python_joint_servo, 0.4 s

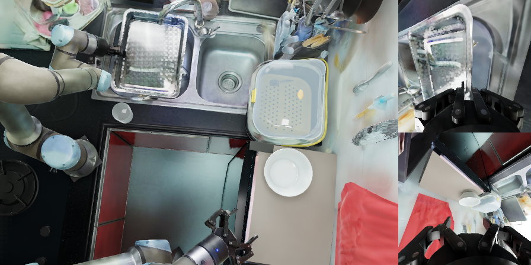R joints 64 -145 136 -136 -69 -15, 372 -233 597, 84 -1 -54, 0 100 -1, 87. L joints 122 -73 138 -177 -115 -22, 379 573 207, 49 -18 -86, -64 59 -49, 13. Camera 305 -102 1660, 10 15 -98, 82 -57 0
right.servo_j([1.112, -2.524, 2.368, -2.380, -1.204, -0.260])
right.gripper.move(0.087)
left.servo_j([2.137, -1.270, 2.415, -3.084, -2.002, -0.375])
left.gripper.move(0.013)

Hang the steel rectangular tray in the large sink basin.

right.gripper.move(0.088)
left.servo_j([2.137, -1.223, 2.422, -3.145, -2.003, -0.375])
left.gripper.move(0.000)
